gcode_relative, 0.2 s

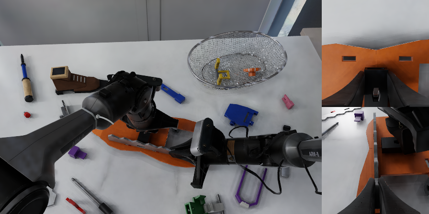R 348 -51 53, 24 84 -49, 96 -28 -2, 5. L 425 18 49, 24 -8 -97, -28 -96 1, 28. Camera 83 -6 643, 56 -2 -83, -3 -100 0

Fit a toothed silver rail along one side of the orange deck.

T1 G91 G1 X-0.4 Y-1.4 Z0.6 A0.0 B-0.1 C0.1 S16.2
T2 G91 G1 X-1.4 Y-1.2 Z2.4 A0.1 B0.5 C0.0 S45.7
